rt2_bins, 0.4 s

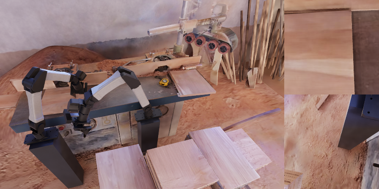R -61 73 83, -14 48 -86, 97 26 -1, 74. L 319 124 22, 48 5 -88, -9 -99 -11, 74. Camera -708 -130 927, 70 -18 -69, -25 -97 0

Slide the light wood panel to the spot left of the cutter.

0 128 127 129 128 128 128 4 131 144 129 127 132 129 4
